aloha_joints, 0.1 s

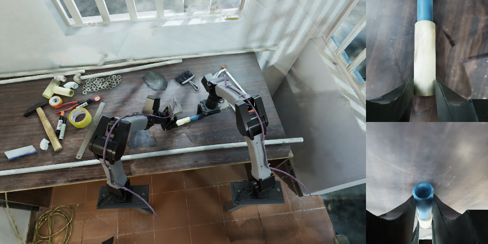R joints 22 133 105 -62 -12 94, 389 -66 14, -8 20 -98, -95 -31 1, 21. L joints -21 107 53 5 40 36, 347 64 21, 23 -78 -59, -96 -29 1, 28. Camera -147 20 984, 46 1 -89, -3 -100 -2
[-0.375, 1.875, 0.924, 0.083, 0.693, 0.629, 0.32, 0.385, 2.329, 1.835, -1.074, -0.212, 1.645, 0.25]

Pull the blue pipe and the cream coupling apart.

[-0.350, 1.847, 0.899, 0.065, 0.705, 0.653, 0.16, 0.361, 2.330, 1.845, -1.088, -0.212, 1.621, 0.11]
